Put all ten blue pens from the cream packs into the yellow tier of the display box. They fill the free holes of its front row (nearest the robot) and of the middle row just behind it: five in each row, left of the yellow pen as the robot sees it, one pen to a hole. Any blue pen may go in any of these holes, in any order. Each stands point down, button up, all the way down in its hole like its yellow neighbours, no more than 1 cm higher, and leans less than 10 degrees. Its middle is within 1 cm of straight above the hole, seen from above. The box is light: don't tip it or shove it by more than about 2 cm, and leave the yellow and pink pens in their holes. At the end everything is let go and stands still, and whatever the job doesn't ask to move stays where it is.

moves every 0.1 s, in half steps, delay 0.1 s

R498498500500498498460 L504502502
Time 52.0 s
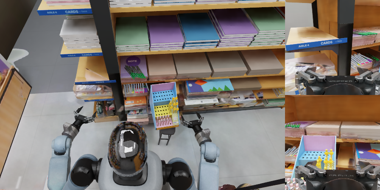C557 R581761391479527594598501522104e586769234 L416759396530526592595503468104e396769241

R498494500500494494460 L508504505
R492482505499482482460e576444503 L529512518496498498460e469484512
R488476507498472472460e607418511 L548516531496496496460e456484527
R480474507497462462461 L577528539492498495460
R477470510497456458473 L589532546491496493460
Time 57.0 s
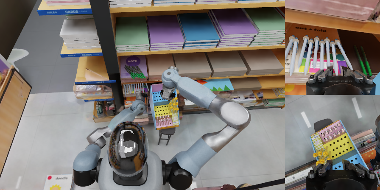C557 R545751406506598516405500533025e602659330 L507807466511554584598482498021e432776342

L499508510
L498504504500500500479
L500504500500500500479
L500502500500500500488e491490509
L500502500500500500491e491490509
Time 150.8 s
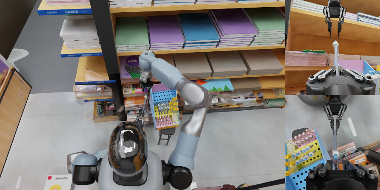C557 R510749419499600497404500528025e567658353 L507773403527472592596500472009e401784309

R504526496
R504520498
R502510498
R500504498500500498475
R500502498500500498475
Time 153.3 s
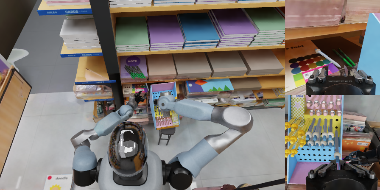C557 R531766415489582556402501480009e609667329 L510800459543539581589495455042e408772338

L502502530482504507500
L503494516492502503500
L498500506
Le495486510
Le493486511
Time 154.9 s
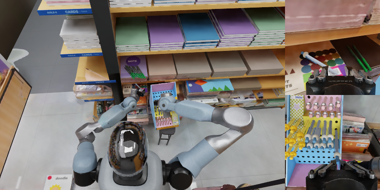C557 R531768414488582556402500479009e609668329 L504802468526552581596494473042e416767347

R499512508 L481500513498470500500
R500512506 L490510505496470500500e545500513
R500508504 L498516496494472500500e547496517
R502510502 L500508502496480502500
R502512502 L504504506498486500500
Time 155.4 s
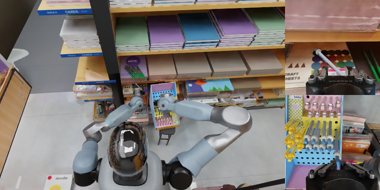C557 R530770415488582556402500479009e609669330 L500803471505554584600495498042e426768350

R502510500 L499516508498492500500
R500506500 L501520510
L499520512e499486512
L503520512e499484514
L501512510
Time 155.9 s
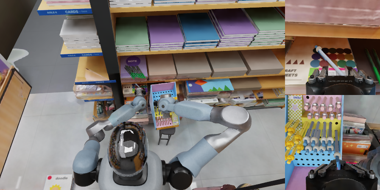C557 R530772415488582556402500479009e609670331 L500807473501555584600494503042e431767352

L498510504
L498504498500496500500
L494502494500494500500
L489502489500490500491e498492506
L483504485498488498491e496492506
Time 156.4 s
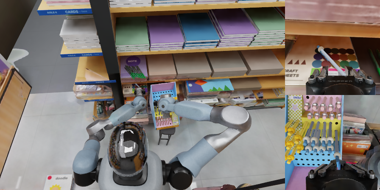C557 R530772415488582556402500479009e609670331 L498808473497555584600495507041e431766353

L481500487500488500487
L477500490500488500492
L481504487498488500490
L485510483496488498493
L489512481496490498490
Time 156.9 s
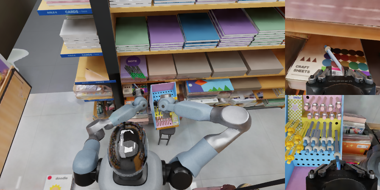C557 R530772415488582556402500479009e609670331 L492807472487555583598495518025e431765353

L489512483498490498493e498496502
L497512486498494498500e496492506
L500502496
L498498502500500502483
L500504500500500500483
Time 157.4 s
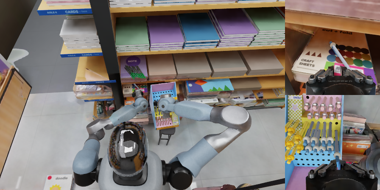C557 R530772415488582556402500479009e609670331 L490809469483556581597495524013e431765354

L500504500500500500490
hold
L502500496e493490509
L504496494e491488509
L501476490
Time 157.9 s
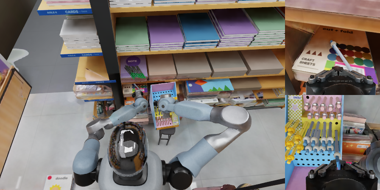C557 R530772415488582556402500479009e609670331 L490809468483556581597495524000e430764354

L503464482
L505470486
L506480494
L502492498
L500496500
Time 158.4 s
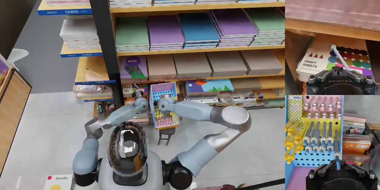C557 R530772415488582556402500479009e609670331 L490804466483556581597495524000e428763355

hold
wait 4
R500506500 L500500498500500500519
R500510500 L500500498500500500519
R500522500 L500500500500500500516
R500530500 L500502500500500500505
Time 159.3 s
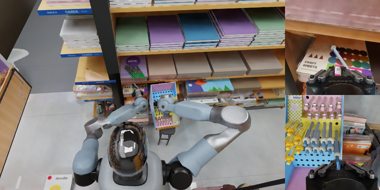C557 R530773415488582556402500479009e608670332 L490803466483556581597495524016e428763355

R502530500
R500524500
R500510500500500500514 Le497488508
R500502498500500500509 L500502500500498498500e497486510
R500482496500500500507 L498498502500492494500
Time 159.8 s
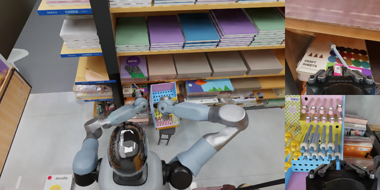C557 R531778416488582556402500479013e608672333 L490804466483556581597494524018e428762355

R502466494 L500498500499488490500
R510454495 L508496499499486486500
R518454497 L510498497497484484500
R542456505 L514500495497484484500
R563456510 L516500495497484484500
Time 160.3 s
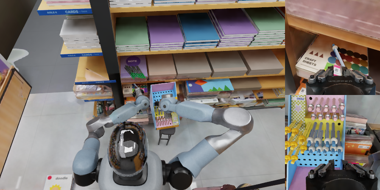C557 R534771415488582555402500479017e611670328 L491802466480559578592484535018e431761356

R565464514 L518502495497486486500e523488510
R553470512 L518500495497486486500e521484513
R530482506 L512492499499490492500
R514490503 L512492499500492494500
R502496500 L504498500
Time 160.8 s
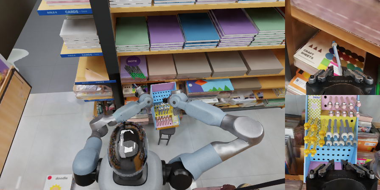C557 R545764417488582556402500479017e618672318 L495802465478563575586475545018e436760358

Le495482512
Le491482511
Re496492500 L496496504
Re496492500
hold
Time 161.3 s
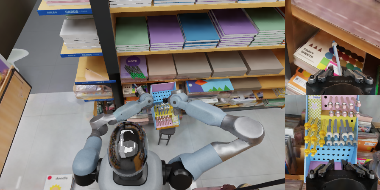C557 R546764417488582556402500479017e618671317 L495801465478563574585475547018e437758360

hold
hold
L500504506
L499508512
L499516520
L500524528
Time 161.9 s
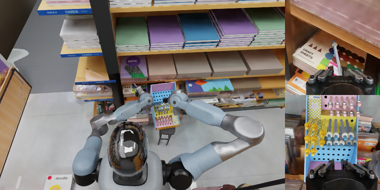C557 R546764417488582556402500479017e618671317 L495803467478563575585475547018e437757360

L498526526e509484511
L496524522e507482512
L497514520
L499514514
L502510506
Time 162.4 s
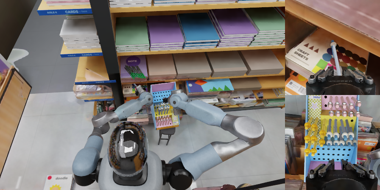C557 R546764417488582556402500479017e618671317 L495808472478563575585475547018e440755362

L502504502
L504502500500502500481e495486508
L504502498500502500481e493482511
L498500500500500500489
L500500500500500500491
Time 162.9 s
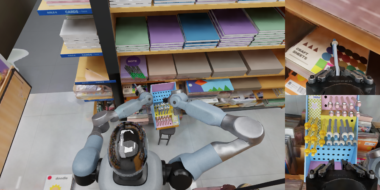C557 R546764417488582556402500479017e618671317 L495809473478563575585475546009e440753363

L502488496500500500491
L504478494500500500492
L506470494
L505470492
L504480496
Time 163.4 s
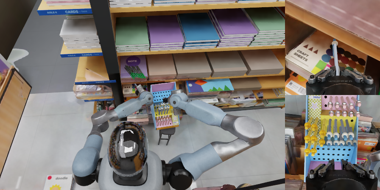C557 R546764417488582556402500479017e618671317 L495805472478563575585475547009e439752363

L504492498e494490506
Le496492504
hold
hold
hold
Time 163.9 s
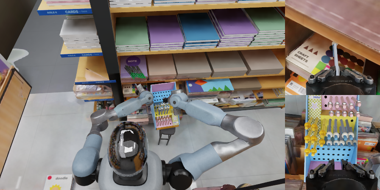C557 R546764417488582556402500479017e618671317 L495804471478563575585475547009e437750364

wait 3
L499500486
L500498470
L507498429500502500492
L513504393502504502492
L517508395510514505492
L518508415517520507492
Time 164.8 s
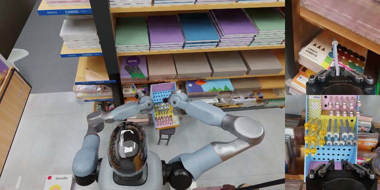C557 R546764417488582556402500479017e617671318 L495800459478559577586474545009e431752362

R498500500 L508512447521522511492
R496498500498502500500e488484507 L510512471523522510492
R476488502486510499500e458456531 L508502465525522512492
R460476505478516500500 L511490449525522512492
R441460514474520500508 L519478425523524512492
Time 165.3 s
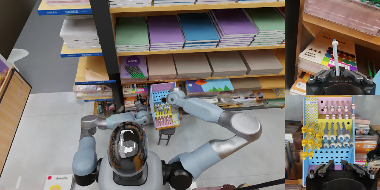C557 R542763416490586550401498484017e611665322 L497797449488538592594475522009e419756357

R435458514468526500508 L522468410523522512492
R429454519466526500506 L524464404525522510492e463542454
R431456521466528500500 L525464402523524510492e460556441
R431456521466528500500 L517472403521522511492
R429456521466528500500 L522462406523522510492
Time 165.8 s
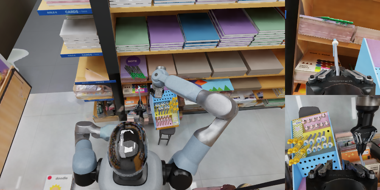C557 R524754415498598521400496509025e585652338 L501784429504513599599484498009e410761350

R435464522470526500500 L522464406523522510492e462540440
R441472522472524500500e422534561 L520464406523522510492e459550427
R465490516482516501500e463538547 L512478417519518511492
R479506515492508503500 L513474429521518511492
R494508506 L511486453513514507492e471522450
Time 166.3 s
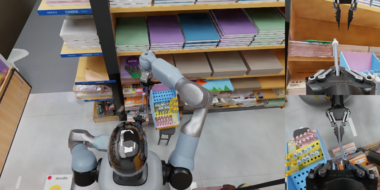C557 R511748418499600497404500527025e565654350 L506772409522490597597497477009e401767339

R496506500 L504502476504508504492e478534441
L495510492
L496510496
L498508496
L500508496
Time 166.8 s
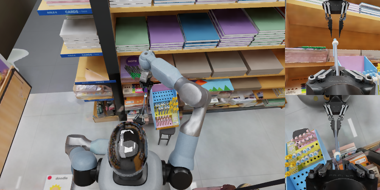C557 R510749418499600496404500528025e564656351 L507770404528486595596500472009e397770333

L500508496
L500508496
L500508496
L500508496
L500508496
L500504498
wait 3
R500506502500498498500
R500512502
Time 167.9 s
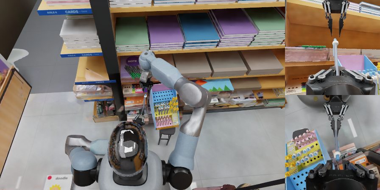C557 R510749418499600496404500528025e564656352 L507771404528487595596500472009e397770332

R496520502500496496500 Le500520472
R496524502500496494500 Le500524464
R496518500 L496504500
R498506502e505514510
R500500504500500500475e509512507
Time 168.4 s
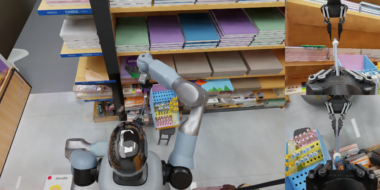C557 R510753418503600496403504525025e562657353 L507771404528487595596500472009e397773327

R498500502498500502475 Le502516474
R500500502500500500484 Le502520468
R498500502500500500492
R498500502504496500492 L500502500500500500524
R500498502508494501492 L502500500500500500524
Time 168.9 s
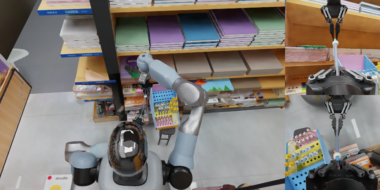C557 R510753419503600496403504525009e565658353 L507771404528487595596500472010e396775323

R506498498522484500492 L498498500500500500520e501510482
R512496495536474502492 L494498500500500500506e496510476
R540500465542468501492e615478430 L464502502
R570508443542468499492e648498414 L440500504
R579532430540466501492 L420500505
